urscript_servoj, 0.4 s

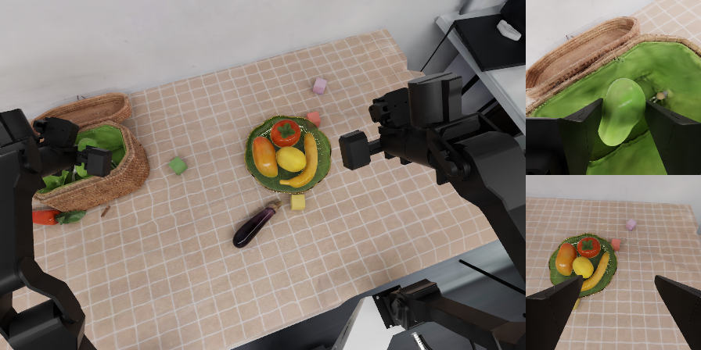R joints 0 77 80 -54 0 -1, 353 -299 254, 65 0 -76, 2 -100 1, 85. L joints 5 137 130 -48 13 33, 599 311 121, 57 -17 -80, -48 -86 -16, 41. Camera 146 2 756, 36 -13 -93, -33 -94 0
servoj([-0.0018, 1.3372, 1.4024, -0.9370, -0.0031, -0.0210]) # right
rq_move(1) # right
servoj([0.0830, 2.3830, 2.2648, -0.8403, 0.2191, 0.5777]) # left
rq_move(134) # left

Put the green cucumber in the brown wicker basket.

servoj([0.0805, 2.3915, 2.2494, -0.8279, 0.2147, 0.5768]) # left
rq_move(255) # left
